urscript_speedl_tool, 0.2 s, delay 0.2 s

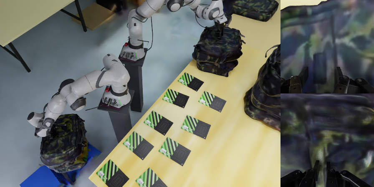R -788 1674 767, 21 98 0, -16 4 99, 17. L 682 1280 1523, 31 93 -19, -51 -1 -86, 59. Camera 1517, -3 81 58, 100 4 0

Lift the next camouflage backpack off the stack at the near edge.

speedl(in_tool([-0.001, 0.001, 0.004, 0.00, 0.02, -0.01]), a=5) # right
rq_move(254) # right
speedl(in_tool([0.002, 0.000, 0.000, 0.00, 0.00, 0.00]), a=5) # left
rq_move(82) # left
